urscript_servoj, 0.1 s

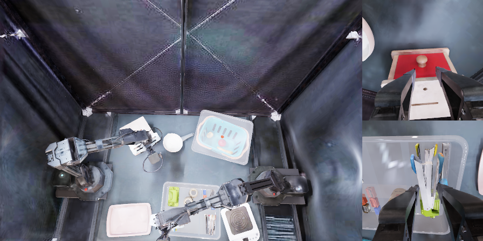R joints 20 48 -52 2 98 -67, -188 38 102, -2 -11 -99, 5 99 -11, 24. L joints 25 -1 23 7 69 77, 165 187 121, 9 9 -99, -57 82 2, 30. Camera -222 1 1250, 44 0 -90, 2 -100 1
servoj([0.3448, 0.8333, -0.9009, 0.0401, 1.7131, -1.1615]) # right
rq_move(156) # right
servoj([0.4359, -0.0142, 0.4069, 0.1186, 1.2114, 1.3460]) # left
rq_move(134) # left

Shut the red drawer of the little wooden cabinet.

rq_move(255) # right
servoj([0.4299, -0.0090, 0.3907, 0.1134, 1.2164, 1.3504]) # left
rq_move(131) # left
